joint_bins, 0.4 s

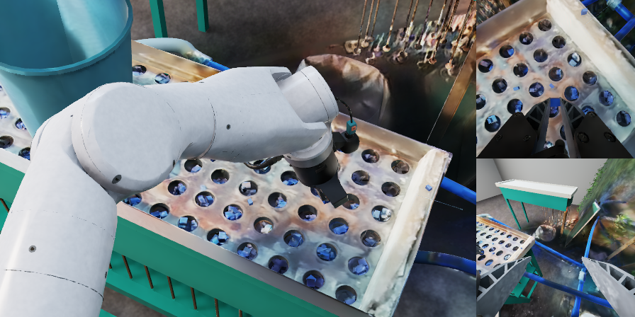R joints -62 -27 71 -104 73 53 -8, 554 -292 240, 78 22 -59, 29 -96 2, 82. L joints -9 -77 49 -57 -108 40 -19, 567 81 46, 19 -21 -96, -69 -72 1, 15. Camera 3 2 865, 57 23 -79, 36 -93 -2

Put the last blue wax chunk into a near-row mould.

128 128 128 128 128 128 128 253 118 144 120 89 84 140 186 0
